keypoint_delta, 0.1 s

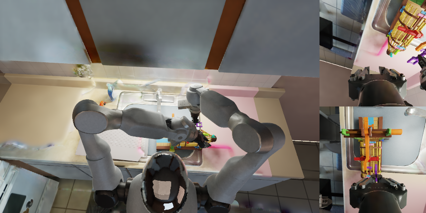R 212 993 487, 13 99 -1, 1 1 100, 6. L 267 941 349, 63 77 7, -27 14 95, 29. Camera 1228, 1 85 52, 100 -1 0

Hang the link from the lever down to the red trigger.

R498498498504500508504500497 L501500499500500504502499495
